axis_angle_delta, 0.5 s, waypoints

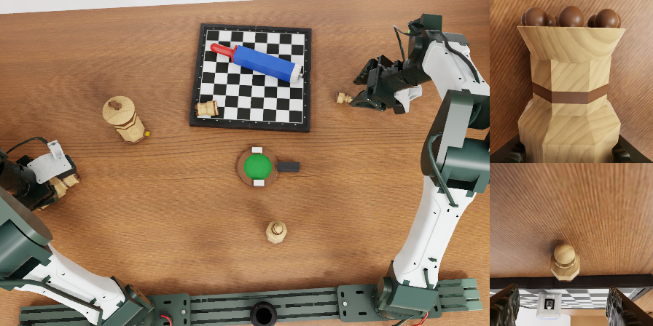R 461 -244 49, 16 55 -82, -96 29 0, 57. L 267 461 24, 4 -8 -100, -82 -57 2, 46. Camera 8 26 895, 33 0 -94, -5 -100 -1

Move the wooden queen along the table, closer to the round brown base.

right position: 0.1 -0.1 0.2; rotation: -0.65 -0.62 -0.44 0.3; gripper: 5.7
left position: 0.1 0.1 0.3; rotation: 0.99 -0.17 0.04 0.5; gripper: 8.5
